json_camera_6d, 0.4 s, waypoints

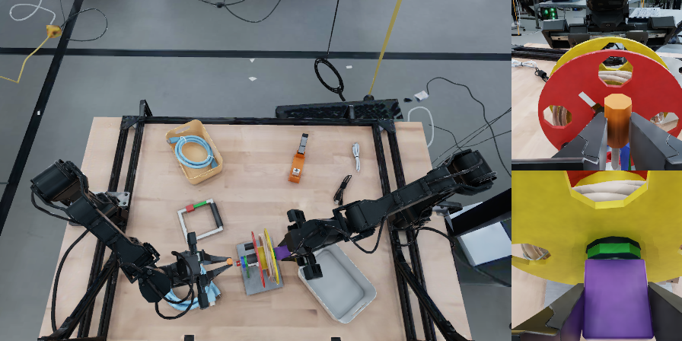R 76 221 888, -70 45 56, -23 -88 42, 34. L -72 232 827, 95 -16 26, 26 88 -40, 13. Camera 1029, 0 -42 -91
{"right": {"position": [0.076, 0.221, 0.888], "rotation": [-0.679, -0.169, -0.714, -0.227, -0.877, 0.423], "gripper": 0.034}, "left": {"position": [-0.072, 0.232, 0.827], "rotation": [0.167, -0.452, -0.876, 0.257, 0.878, -0.404], "gripper": 0.013}}

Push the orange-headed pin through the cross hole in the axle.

{"right": {"position": [0.076, 0.221, 0.888], "rotation": [-0.670, -0.173, -0.722, -0.227, -0.878, 0.421], "gripper": 0.022}, "left": {"position": [-0.057, 0.228, 0.830], "rotation": [0.163, -0.456, -0.875, 0.262, 0.875, -0.407], "gripper": 0.000}}
